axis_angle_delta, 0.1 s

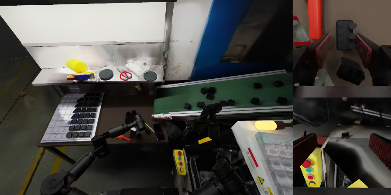R 438 -433 106, 0 0 -100, 2 -100 0, 86. L 484 98 27, 8 19 -98, 91 -42 -1, 42. Camera -59 -26 1216, 64 -1 -77, -3 -100 -1

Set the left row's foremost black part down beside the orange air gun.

right position: 0.0 0.0 0.0; rotation: 0.23 -0.75 -0.62 0.1
left position: 0.0 0.0 0.0; rotation: -0.63 0.30 -0.72 0.1; gripper: 4.4
